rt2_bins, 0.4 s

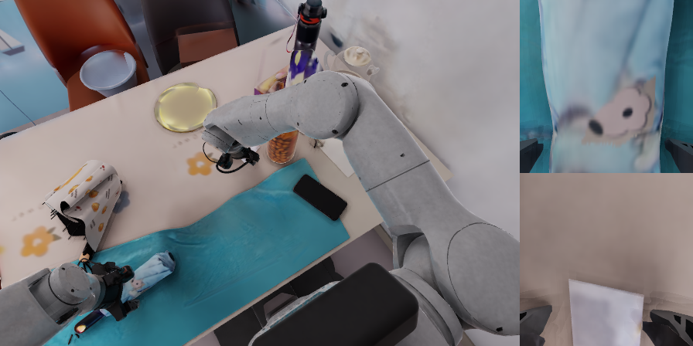R 509 -134 16, 12 -25 -96, 90 44 0, 62. L 291 345 32, 2 -8 -100, -99 -14 -1, 76. Camera 114 33 786, 36 -21 -91, -49 -87 0

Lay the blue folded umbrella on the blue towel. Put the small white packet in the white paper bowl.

0 128 127 126 128 128 128 55 128 128 128 128 128 128 4
